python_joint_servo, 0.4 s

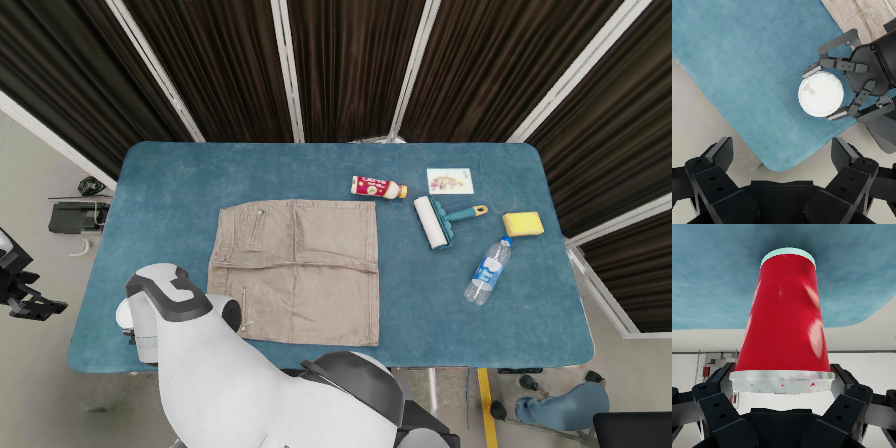R joints 55 45 14 -94 130 157 -18, 283 483 105, -1 89 -46, -100 0 1, 80. L joints 27 -20 18 -143 7 123 27, 300 553 277, 0 0 -100, -54 -84 0, 85. Camera 264 -6 884, 35 1 -94, 8 -100 2
right.servo_j([0.958, 0.778, 0.238, -1.648, 2.272, 2.733, -0.317])
right.gripper.move(0.080)
left.servo_j([0.467, -0.355, 0.307, -2.495, 0.124, 2.154, 0.475])
left.gripper.move(0.085)

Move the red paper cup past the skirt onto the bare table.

right.servo_j([0.957, 0.778, 0.237, -1.650, 2.283, 2.733, -0.335])
right.gripper.move(0.085)
